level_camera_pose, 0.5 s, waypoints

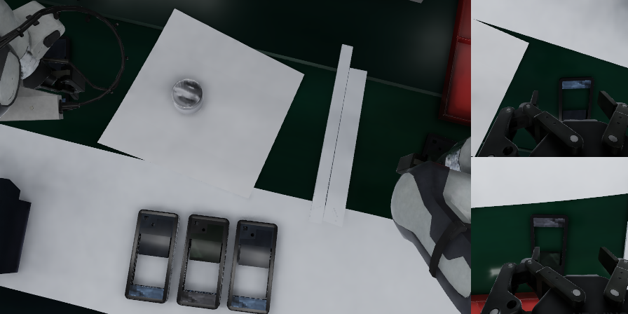R 354 824 125, 4 100 1, -94 3 34, 88. L -346 819 291, -2 100 -2, -100 -2 -4, 88. Camera 898, 0 98 21, 100 0 0
R589706281504600501406503534088 L414705323498600498400498496088

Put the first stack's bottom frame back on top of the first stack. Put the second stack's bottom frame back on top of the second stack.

R598709287500600500407500536088 L405709340500600496400500493088
